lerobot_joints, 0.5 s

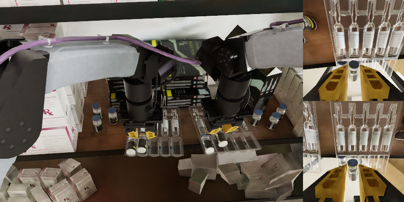R joints 22 101 68 -54 3 20, 300 -194 71, 6 -2 -100, 5 -100 3, 20. L joints -44 130 106 -65 2 -39, 313 -3 53, 0 -3 -100, -10 -99 3, 20. Camera -86 6 569, 70 -6 -71, -8 -100 0
{"right_j1.pos": 22.5, "right_j2.pos": 101.2, "right_j3.pos": 68.3, "right_j4.pos": -54.3, "right_j5.pos": 2.6, "right_j6.pos": 19.6, "right_grip.pos": 22, "left_j1.pos": -44.2, "left_j2.pos": 129.9, "left_j3.pos": 106.2, "left_j4.pos": -65.0, "left_j5.pos": 1.5, "left_j6.pos": -38.7, "left_grip.pos": 22}

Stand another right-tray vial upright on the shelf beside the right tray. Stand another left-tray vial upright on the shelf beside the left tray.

{"right_j1.pos": 23.3, "right_j2.pos": 97.5, "right_j3.pos": 67.1, "right_j4.pos": -52.6, "right_j5.pos": 4.5, "right_j6.pos": 21.0, "right_grip.pos": 9, "left_j1.pos": -44.5, "left_j2.pos": 125.6, "left_j3.pos": 103.2, "left_j4.pos": -61.1, "left_j5.pos": 0.4, "left_j6.pos": -40.0, "left_grip.pos": 10}
